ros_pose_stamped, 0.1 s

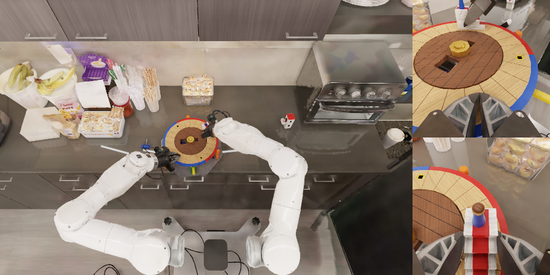R 621 31 106, 53 36 -77, 57 -82 0, 32. L 469 173 94, 50 -62 -60, -79 -62 -1, 0. Camera -111 26 1234, 51 1 -86, 1 -100 -1
right_pose: {position: {x: 0.6210, y: 0.0309, z: 0.1056}, orientation: {x: -0.897, y: -0.279, z: -0.328, w: 0.099}}
right_gripper: {position: 0.0318}
left_pose: {position: {x: 0.4685, y: 0.1732, z: 0.0937}, orientation: {x: 0.804, y: -0.393, z: 0.402, w: 0.192}}
left_gripper: {position: 0.0000}

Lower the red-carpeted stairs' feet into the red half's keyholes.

right_pose: {position: {x: 0.6179, y: 0.0289, z: 0.1046}, orientation: {x: -0.898, y: -0.278, z: -0.327, w: 0.097}}
right_gripper: {position: 0.0290}
left_pose: {position: {x: 0.4673, y: 0.1734, z: 0.0908}, orientation: {x: 0.806, y: -0.393, z: 0.398, w: 0.191}}
